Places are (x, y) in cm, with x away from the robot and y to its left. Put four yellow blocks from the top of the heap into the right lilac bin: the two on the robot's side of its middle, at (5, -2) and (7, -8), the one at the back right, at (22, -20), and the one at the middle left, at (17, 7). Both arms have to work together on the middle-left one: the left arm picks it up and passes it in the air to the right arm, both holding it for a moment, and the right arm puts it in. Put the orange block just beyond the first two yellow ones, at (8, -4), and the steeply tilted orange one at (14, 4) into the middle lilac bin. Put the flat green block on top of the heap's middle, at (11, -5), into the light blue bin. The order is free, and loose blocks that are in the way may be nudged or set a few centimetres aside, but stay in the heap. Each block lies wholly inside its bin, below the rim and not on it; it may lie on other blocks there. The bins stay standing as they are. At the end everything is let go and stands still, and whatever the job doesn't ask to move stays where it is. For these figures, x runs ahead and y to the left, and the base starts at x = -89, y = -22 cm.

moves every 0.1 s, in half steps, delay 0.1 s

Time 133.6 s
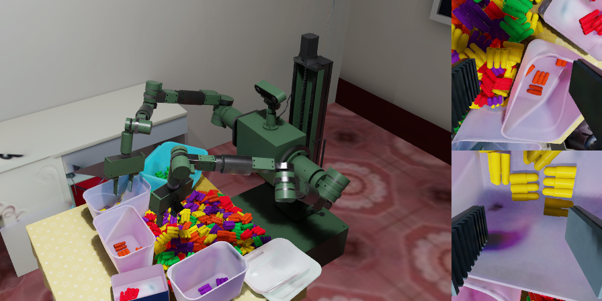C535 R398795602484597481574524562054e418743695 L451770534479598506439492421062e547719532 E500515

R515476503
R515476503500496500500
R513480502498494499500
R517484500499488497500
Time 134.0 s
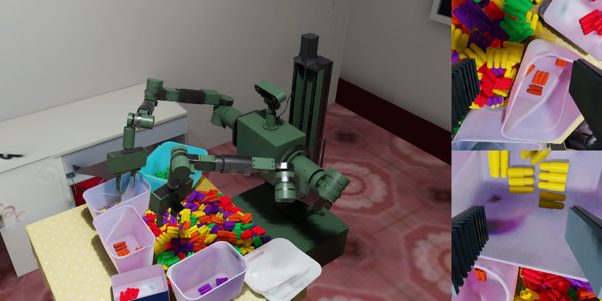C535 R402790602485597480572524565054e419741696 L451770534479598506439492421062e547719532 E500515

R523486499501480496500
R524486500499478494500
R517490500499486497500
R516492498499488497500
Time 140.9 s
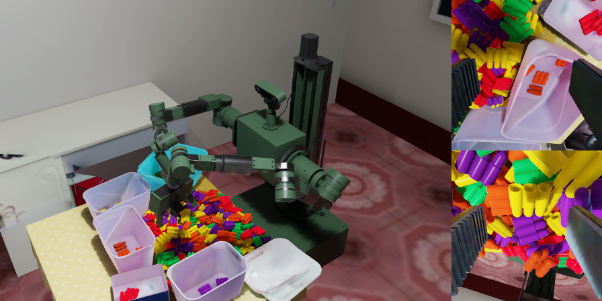C535 R469805594542591501442525577053e429759673 L451770534479598506439492421062e547719532 E500515

R508520503503500499500
R511524502
R509520501
R509520501
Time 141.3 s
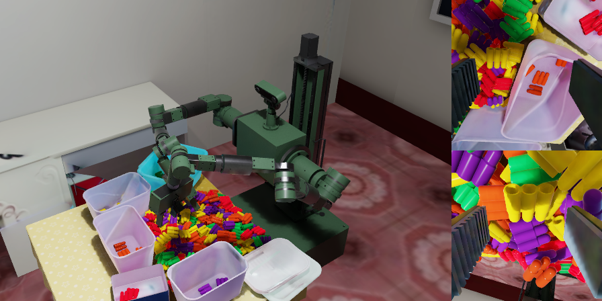C535 R470809594542591503442525577052e428762673 L451770534479598506439492421062e547719532 E500515

R510524500502502501500
R507516500
R506514502
R507518500
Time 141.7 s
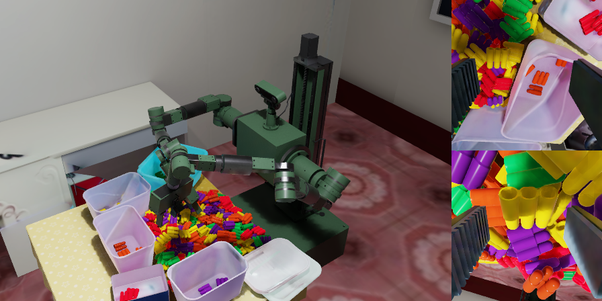C535 R472813594541591503442524578052e428764672 L451770534479598506439492421062e547719532 E500515

R507520500
R507518500
R506512502
R504510501
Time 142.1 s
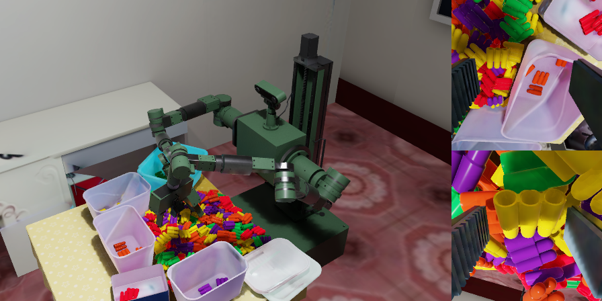C535 R474817594541591503442524578052e428766672 L451770534479598506439492421062e547719532 E500515

R503508499
R503506499
hold
hold
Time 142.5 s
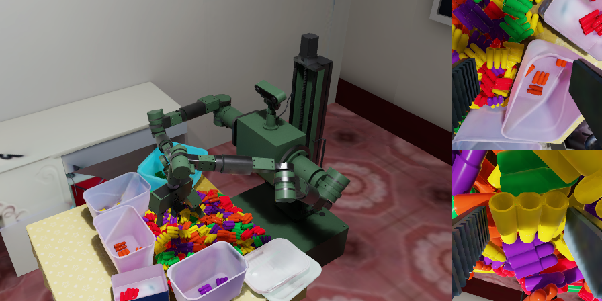C535 R474818594541591503442524578052e427767672 L451770534479598506439492421062e547719532 E500515

R500500500500500500477
R500500500500500500477
R500498500500500500488
R500500500500500500488
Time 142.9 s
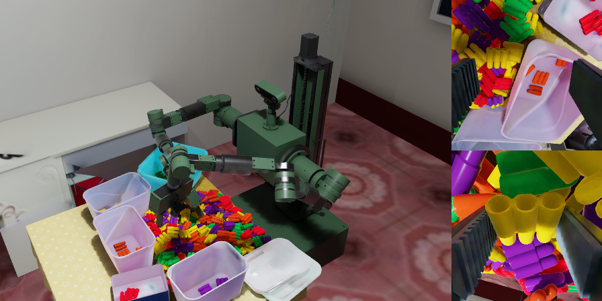C535 R474818594541591503442524578042e427767672 L451770534479598506439492421062e547719532 E500515

R500500500500500500488
R494488501
R490478500
R491478499
R494476498
R496474499
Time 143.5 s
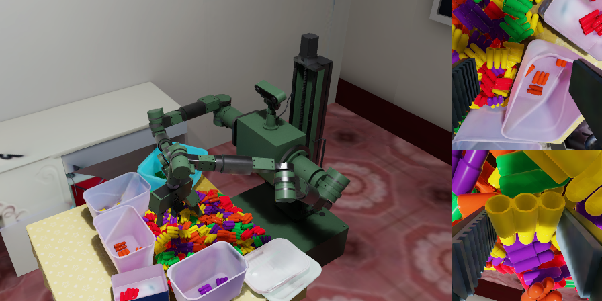C535 R472815594541591503443523578042e428765672 L451770534479598506439492421062e547719532 E500515

R494472501
R493472500
R494478498
R498476499
